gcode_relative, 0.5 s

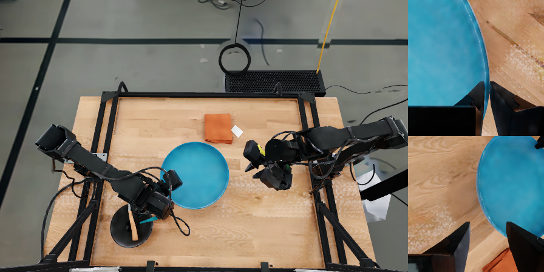R -63 -141 235, -12 59 -80, 46 75 48, 32. L -107 155 128, 22 -26 -94, -52 78 -34, 4. Camera -289 10 1029, 41 1 -91, 1 -100 0

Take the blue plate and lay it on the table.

T1 G91 G1 X0.0 Y0.0 Z0.0 A0.0 B0.1 C-0.1 S32.5
T2 G91 G1 X128.5 Y45.5 Z-66.7 A-0.4 B-0.7 C36.7 S0.0
